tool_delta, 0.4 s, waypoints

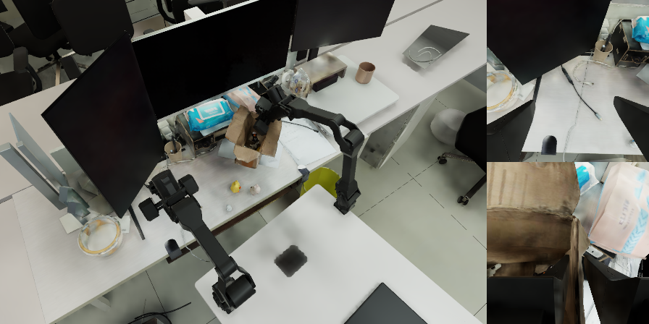R 67 1046 976, -56 71 43, 45 -17 88, 13. L -262 930 527, -45 66 60, 80 -2 61, 85. Camera 1230, 0 82 57, 100 0 0

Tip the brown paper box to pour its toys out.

R519519439487486479487 L500500500
